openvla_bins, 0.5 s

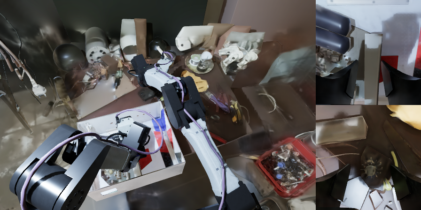R 16 -89 993, 45 -10 89, 79 50 -35, 86. L -103 183 795, -16 -1 99, 96 -24 15, 49. Camera 797, 0 -56 -83

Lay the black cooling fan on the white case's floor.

127 120 122 131 126 128 252 128 111 109 131 128 126 146
